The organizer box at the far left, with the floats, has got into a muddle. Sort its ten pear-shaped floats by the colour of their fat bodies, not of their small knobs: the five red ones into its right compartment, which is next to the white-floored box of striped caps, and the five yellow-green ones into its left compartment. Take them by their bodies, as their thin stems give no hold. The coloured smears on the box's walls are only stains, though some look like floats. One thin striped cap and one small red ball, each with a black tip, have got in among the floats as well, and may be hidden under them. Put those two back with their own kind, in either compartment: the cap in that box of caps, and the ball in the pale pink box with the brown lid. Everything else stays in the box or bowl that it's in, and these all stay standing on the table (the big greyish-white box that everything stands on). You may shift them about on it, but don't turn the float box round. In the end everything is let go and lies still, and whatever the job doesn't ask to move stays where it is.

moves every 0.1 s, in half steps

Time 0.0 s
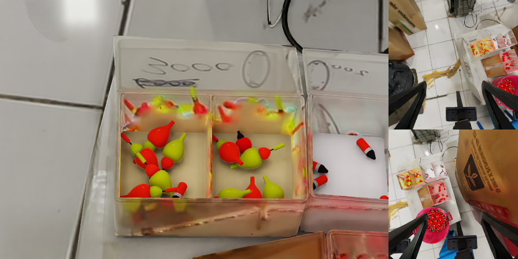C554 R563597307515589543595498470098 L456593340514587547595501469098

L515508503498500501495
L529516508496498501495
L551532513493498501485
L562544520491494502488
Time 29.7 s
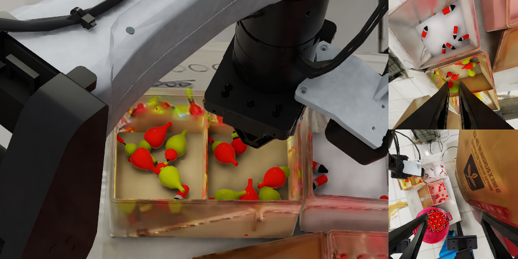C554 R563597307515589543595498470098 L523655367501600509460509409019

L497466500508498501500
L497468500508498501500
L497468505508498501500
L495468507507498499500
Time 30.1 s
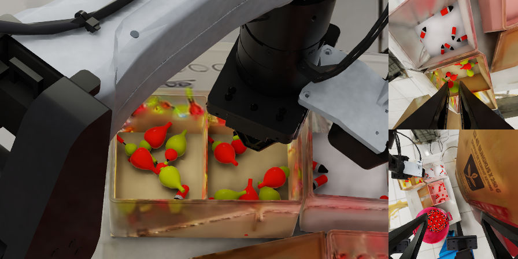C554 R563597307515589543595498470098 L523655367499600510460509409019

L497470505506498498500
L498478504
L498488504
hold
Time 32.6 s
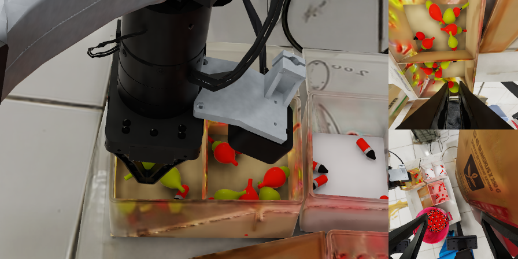C554 R563597307515589543595498470098 L501658360496600498497498400019

L504520502502488493500
L504522502501492494500
L500528497
L500524497
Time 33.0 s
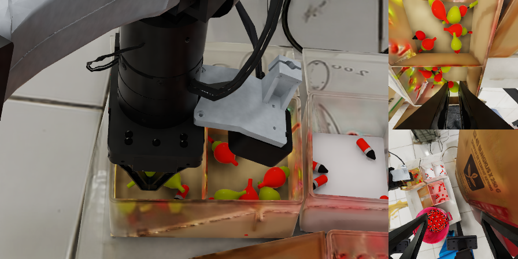C554 R563597307515589543595498470098 L502661360497600499500499400019

L500524497
L499524496
L499526496
L498522494
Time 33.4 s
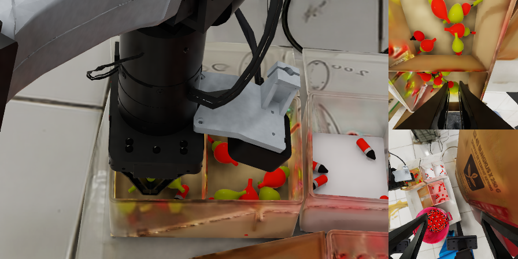C554 R563597307515589543595498470098 L502663360498600500501500400019

L499522493
L498524494
L498524491496500498514
L497520490494500499510
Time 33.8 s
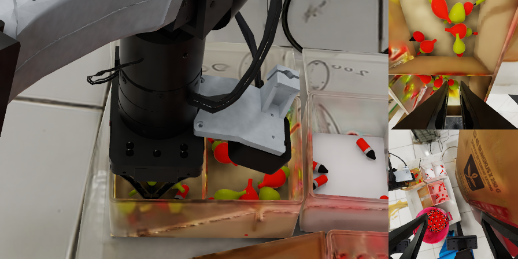C554 R563597307515589543595498470098 L502665361498600500501500400026

L495518491494500499506
L497514492
L497514492
L497514492
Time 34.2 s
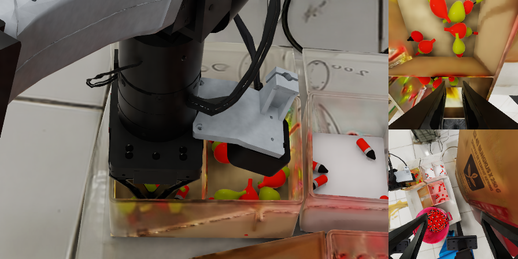C554 R563597307515589543595498470098 L502665360499600500501500400030

L497512492
L498510494
L499508496
L499506496
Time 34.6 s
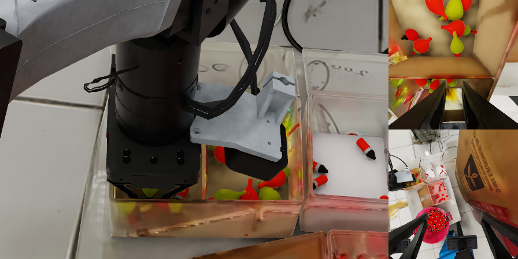C554 R563597307515589543595498470098 L502666360499600498501498400030

hold
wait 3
L500484500
L500468500
L501448502503498500500
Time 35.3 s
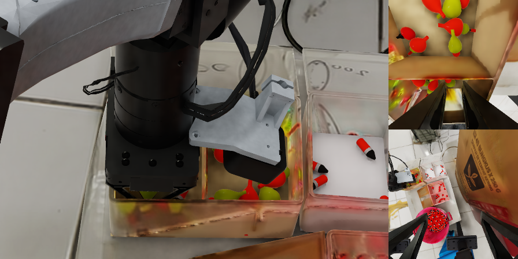C554 R563597307515589543595498470098 L501666359498600497501497400030

L502426503
L521410511516492500495
L538400516524484501495
L557414524532478502493
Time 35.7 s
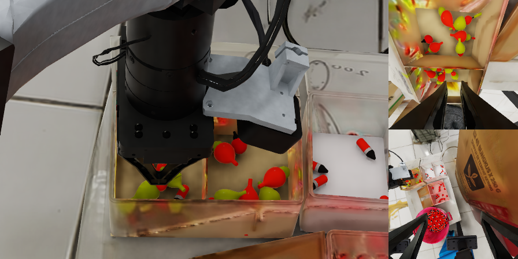C554 R563597307515589543595498470098 L505658362498600502505502400025

L576432529537478502494
L576452532536476500495
L561488539531474501500
L546516543530474502500
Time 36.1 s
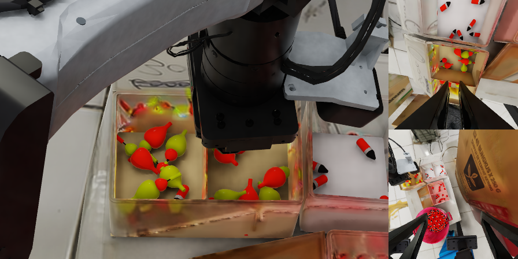C554 R563597307515589543595498470098 L517653364499599516512516402020

L535526544527476502500
L527514540526482500500
L520506535522486498500
L514506530520488497500
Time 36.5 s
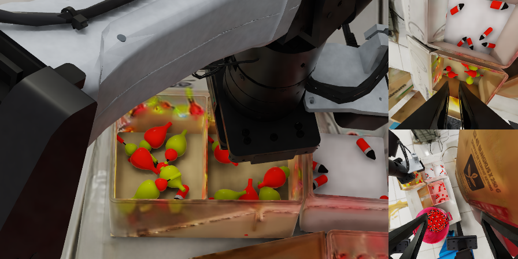C554 R563597307515589543595498470098 L520658368497597523519523405020

L510510525516490498500
L506516521513492500500
L508510519513494500500
L505510519513494500500
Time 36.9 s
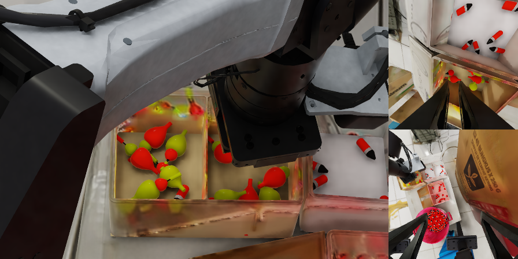C554 R563597307515589543595498470098 L521660369497597526521526406020

L502512516510496500500
L502512516508496501500
L504506515508496501500
L504502515508496501500
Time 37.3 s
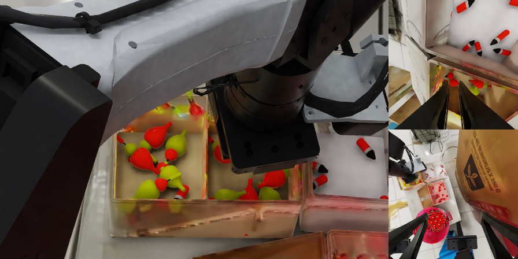C554 R563597307515589543595498470098 L521663370497596526521526406020

L503498513508496501500
L501496512508496501500
L501496512508496501500
L500496510507496502500
